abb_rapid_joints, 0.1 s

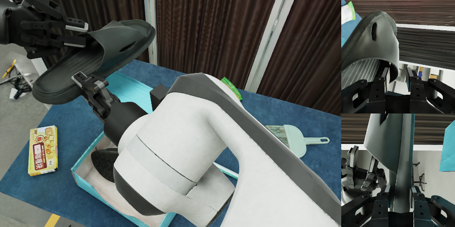R joints 39 -7 14 -135 151 143 -110, 356 285 402, 35 93 -8, -3 -7 -100, 25. L joints 23 -28 18 -141 -62 95 -27, 415 325 465, 50 -80 -33, 25 -23 94, 26. Camera 109 -9 859, 48 23 -84, 43 -90 0
T_ROB_R: MoveAbsJ [39.0,-7.4,13.5,-135.0,150.7,143.0,-110.0], vmax, fine, tool0;
T_ROB_R: g_MoveTo 24.7;
T_ROB_L: MoveAbsJ [22.7,-27.8,17.7,-140.6,-62.2,95.0,-26.8], vmax, fine, tool0;
T_ROB_L: g_MoveTo 26.0;

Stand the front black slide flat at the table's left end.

T_ROB_R: MoveAbsJ [38.9,-7.5,13.4,-135.2,150.5,142.9,-109.7], vmax, fine, tool0;
T_ROB_R: g_MoveTo 0.0;
T_ROB_L: MoveAbsJ [23.5,-33.3,15.4,-144.2,-60.8,99.4,-24.1], vmax, fine, tool0;
T_ROB_L: g_MoveTo 25.9;
